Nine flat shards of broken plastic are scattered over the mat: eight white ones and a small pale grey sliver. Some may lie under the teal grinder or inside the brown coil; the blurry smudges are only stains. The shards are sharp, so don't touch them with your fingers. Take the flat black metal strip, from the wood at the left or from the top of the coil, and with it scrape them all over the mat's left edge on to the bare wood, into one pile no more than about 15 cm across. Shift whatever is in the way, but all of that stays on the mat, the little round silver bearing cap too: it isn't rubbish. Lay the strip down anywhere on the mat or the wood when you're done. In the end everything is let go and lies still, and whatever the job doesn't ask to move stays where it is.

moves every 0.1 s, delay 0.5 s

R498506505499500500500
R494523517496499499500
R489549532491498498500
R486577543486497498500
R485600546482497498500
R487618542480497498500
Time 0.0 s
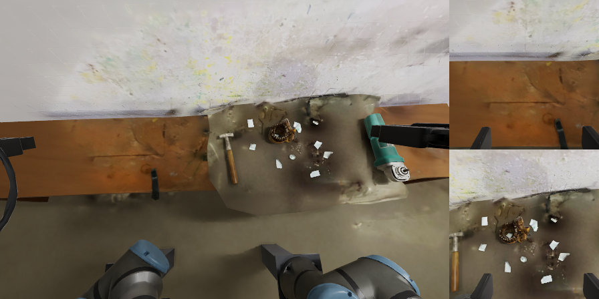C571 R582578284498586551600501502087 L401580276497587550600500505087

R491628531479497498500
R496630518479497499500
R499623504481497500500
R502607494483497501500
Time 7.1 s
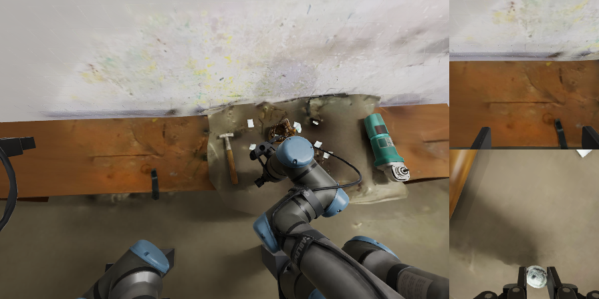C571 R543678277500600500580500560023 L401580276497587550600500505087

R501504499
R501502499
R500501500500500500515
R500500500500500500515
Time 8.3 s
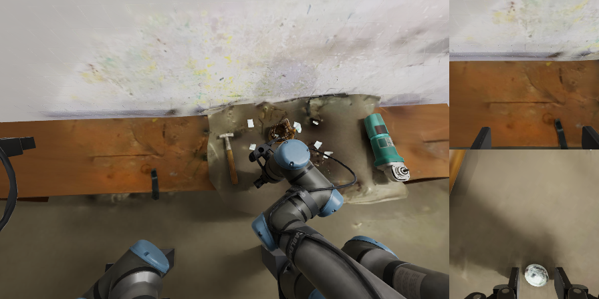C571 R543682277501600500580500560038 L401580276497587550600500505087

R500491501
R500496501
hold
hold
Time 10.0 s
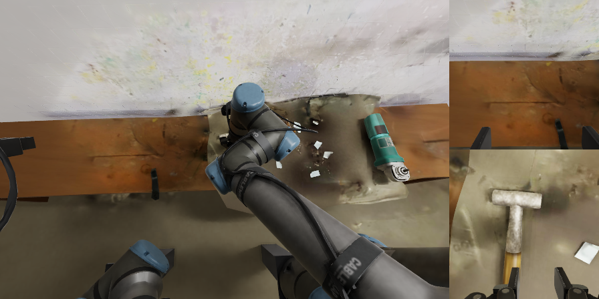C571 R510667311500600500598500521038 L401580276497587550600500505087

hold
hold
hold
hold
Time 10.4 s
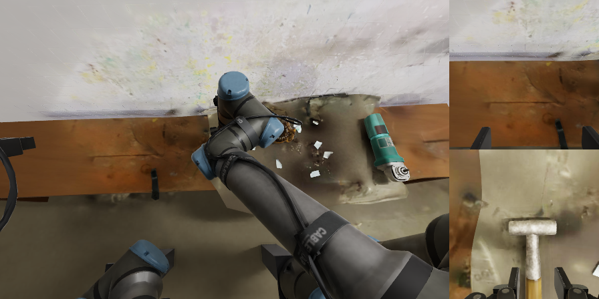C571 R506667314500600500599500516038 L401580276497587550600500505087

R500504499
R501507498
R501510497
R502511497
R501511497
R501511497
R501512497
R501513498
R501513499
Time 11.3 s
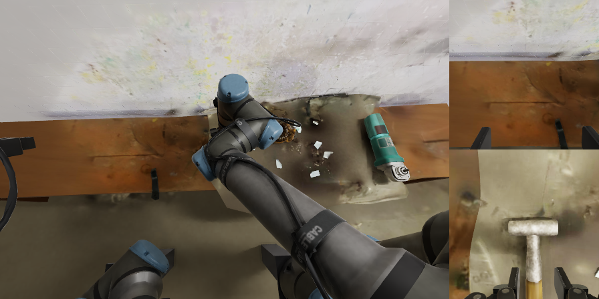C571 R506669314500600500599500516038 L401580276497587550600500505087

R500513500
R501513499
R501513499
R501512499
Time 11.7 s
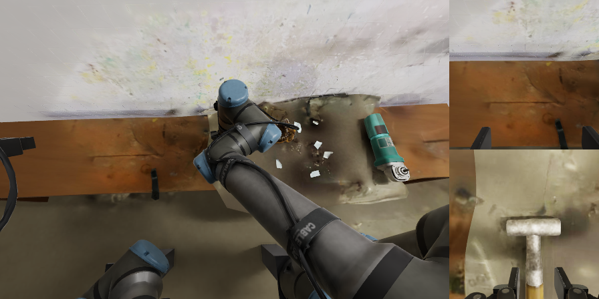C571 R506673313500600500599500516038 L401580276497587550600500505087

R500513500
R500510500
R501508499
R501504499
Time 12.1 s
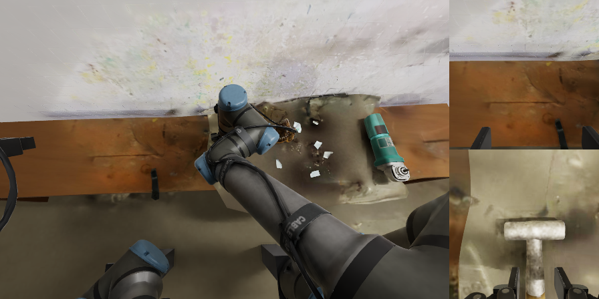C571 R506678313500600500599500516038 L401580276497587550600500505087

R501502499
hold
hold
R500500500500500500462
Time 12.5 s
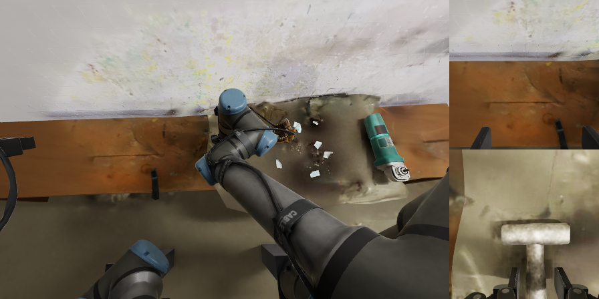C571 R506681313500600500599500516038 L401580276497587550600500505087

R500500500500500500462
R500500500500500500463
R500500500500500500480
R500500500500500500480
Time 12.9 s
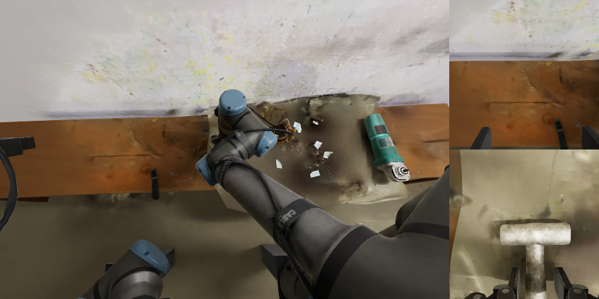C571 R506682313501600500599499516038 L401580276497587550600500505087

R500500500500500500480
R500498500
R500496500
R500491500
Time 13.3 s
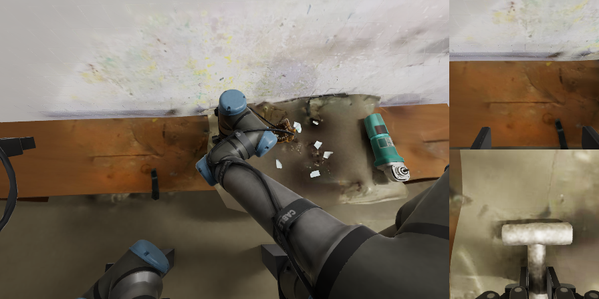C571 R506682313501600500599499516020 L401580276497587550600500505087

R500486501
R499483501
R499483501
R499483501
R500483501
R500483501
R499483501
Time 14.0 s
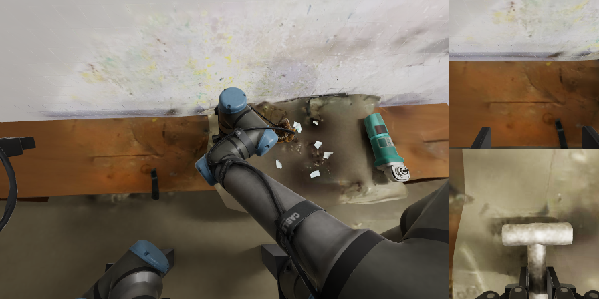C571 R506678313501600500599499516020 L401580276497587550600500505087

R499483501
R499483501
R499483501
R499483501
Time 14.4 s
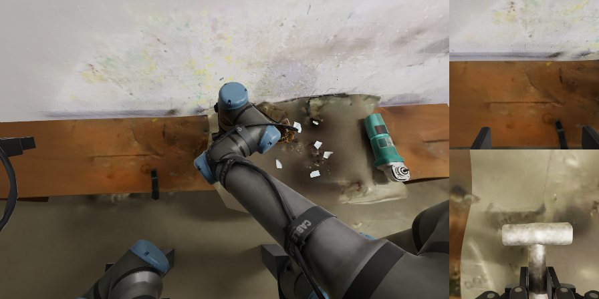C571 R506673313501600500599499516020 L401580276497587550600500505087

R499488501
R500493501
R500498501
R500498501
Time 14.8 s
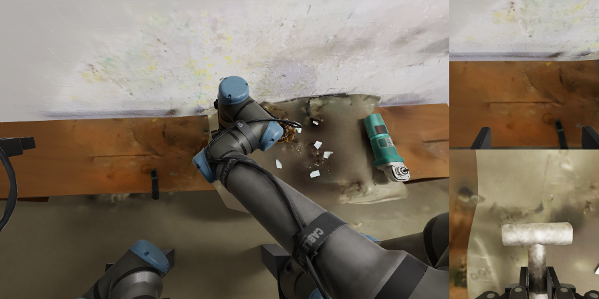C571 R506668313501600500599499516020 L401580276497587550600500505087

R499498501
R499498501
hold
hold
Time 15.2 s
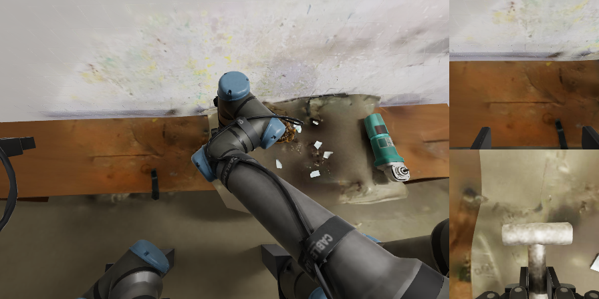C571 R506665313501600500599499516020 L401580276497587550600500505087

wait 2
R506500503
R521500513
R544499527
R569500539
R592501543
R612501543
R628501538
R640502530
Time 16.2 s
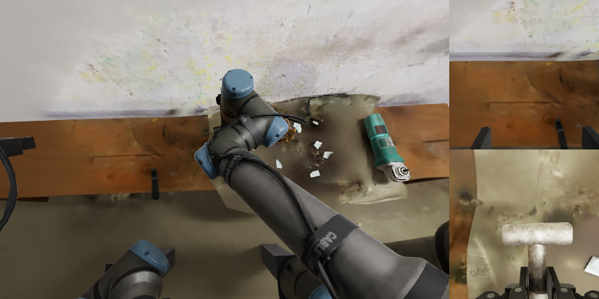C571 R512664317500600500599500516020 L401580276497587550600500505087

R645502517
R644502505
R637502492
R624503484
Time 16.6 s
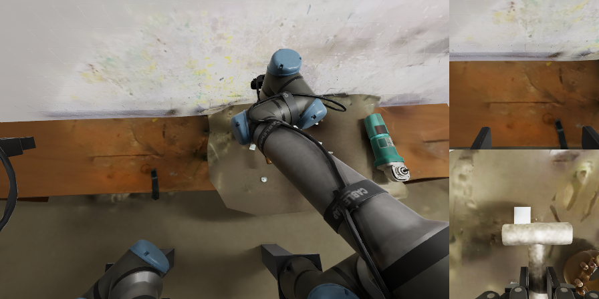C571 R549664334500600500599500516020 L401580276497587550600500505087

R604503479
R579503480
R549502485
R522502492
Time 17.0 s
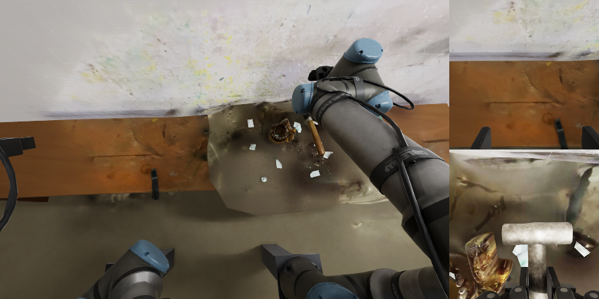C571 R600664339500600500599499516020 L401580276497587550600500505087

R506502497
R500503499
R500503499
R500502499
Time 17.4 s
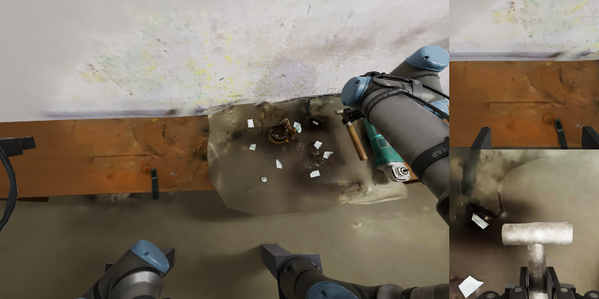C571 R632664333501600500599499516020 L401580276497587550600500505087

hold
hold
R500506500
R500511500
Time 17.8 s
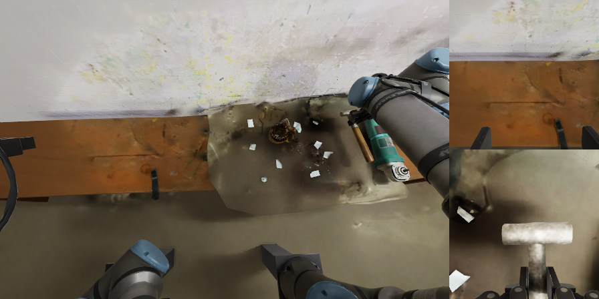C571 R633664333500600500599500516020 L401580276497587550600500505087

R500515500
R500515500
R500516500
R500516500
R500515500
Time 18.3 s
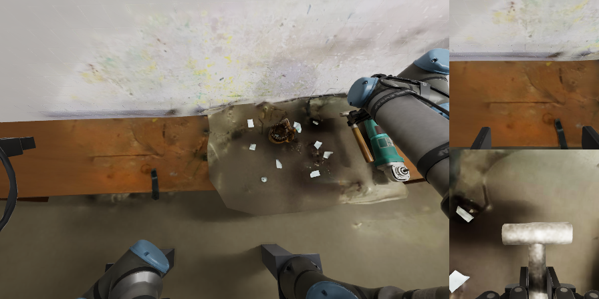C571 R633666333500600500599500516020 L401580276497587550600500505087

R500515500
R500515500
R500516500
R500515500
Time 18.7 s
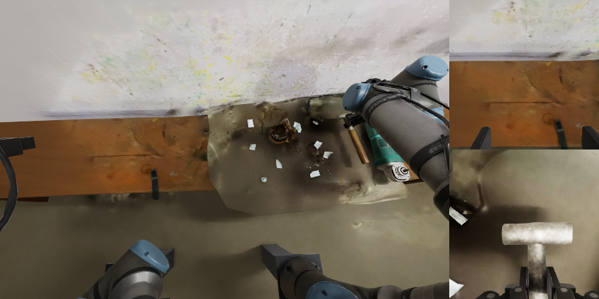C571 R633672332500600500599500516020 L401580276497587550600500505087

R500515500
R500509500
R500506500
R500504500
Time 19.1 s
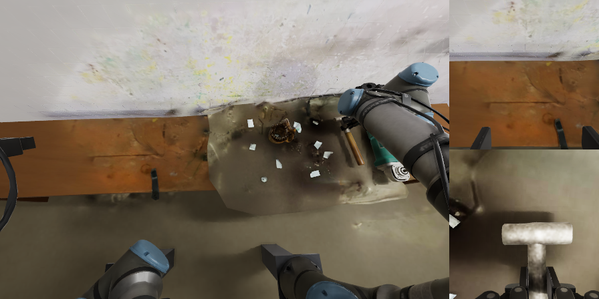C571 R633677332500600500599500516020 L401580276497587550600500505087

R500503500
hold
R500500500500500500520
R500500500500500500520
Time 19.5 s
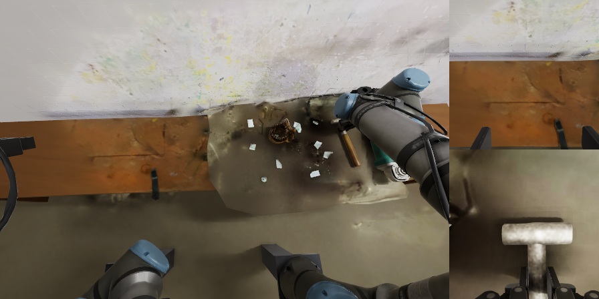C571 R633681332500600500599500516020 L401580276497587550600500505087

R500500500500500500520
R500500500500500500513
hold
hold
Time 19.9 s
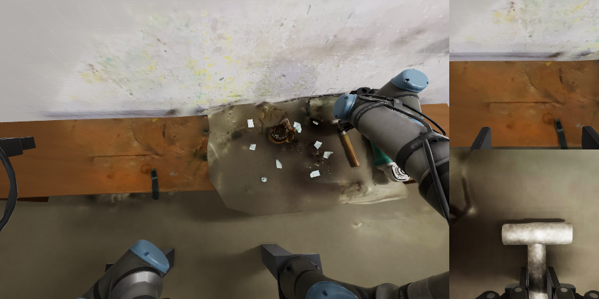C571 R633682332500600500599500516020 L401580276497587550600500505087

R500495500
R500490500
R500485500
R500484501
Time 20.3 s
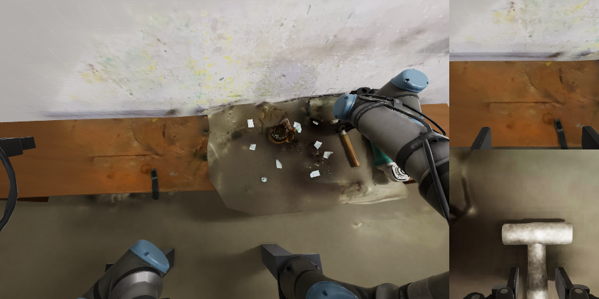C571 R633682332500600500599500516040 L401580276497587550600500505087

R500484501
R500484501
R500483501
R500484501
R500489502
R500494501
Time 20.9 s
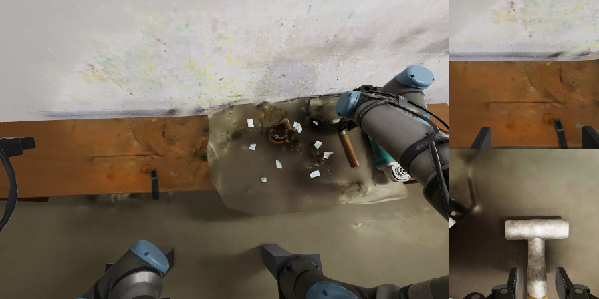C571 R633677332500600499599500516040 L401580276497587550600500505087

R500497501
R500498501
hold
hold
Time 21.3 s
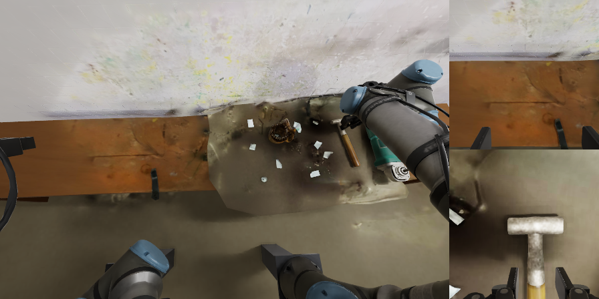C571 R633672332500600499599500516040 L401580276497587550600500505087

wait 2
R495497500500497500500
R481493499500489500500
R461488498500478500500
R444485494500468500500
R435483491500462500500
R434484487500460500500
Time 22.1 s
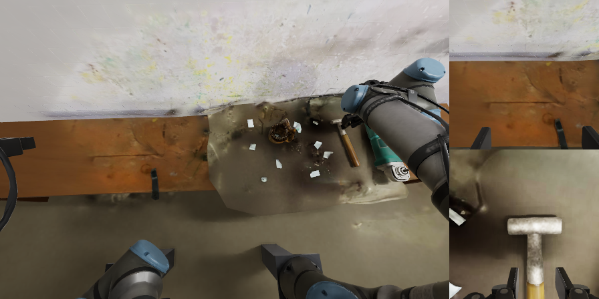C571 R633672332500600500599500517040 L401580276497587550600500505087

R440485486500463500500
R452489486499470500500
R469493489499480500500
R486498494500491500500
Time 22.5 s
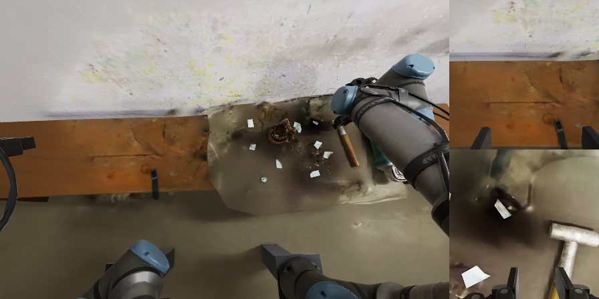C571 R616666330500600500587500549040 L401580276497587550600500505087

R497500498
hold
hold
hold
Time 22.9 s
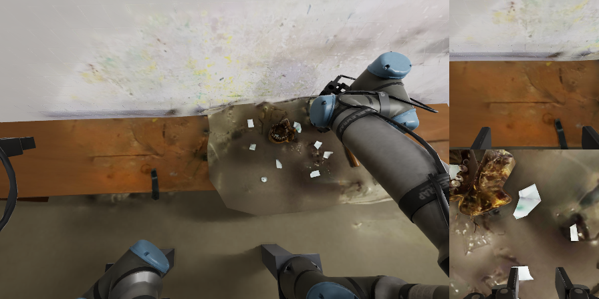C571 R598662326500600500561500579040 L401580276497587550600500505087

R491501499499495500500
R469503498499482500500
R441504494500466500500
R423505489500454500500
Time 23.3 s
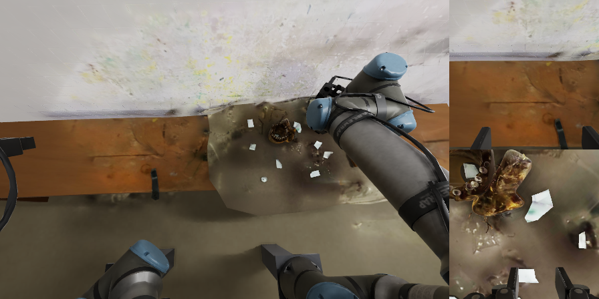C571 R597661325500600500560500580040 L401580276497587550600500505087

R419505485500451500500
R429505483500455500500
R451504486500469500500
R477502493500485500500
R494501498500496500500
